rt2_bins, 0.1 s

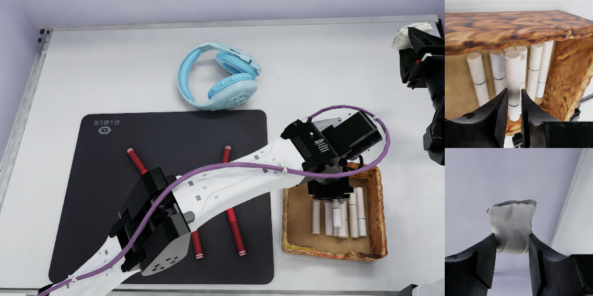R 504 -355 215, 100 -3 -7, -7 1 -100, 37. L 240 -216 52, 17 -39 -91, -7 -92 38, 14. Camera 10 -17 737, 44 5 -89, 2 -100 -4

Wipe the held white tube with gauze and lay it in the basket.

0 128 128 128 128 128 128 255 128 128 128 128 127 129 255
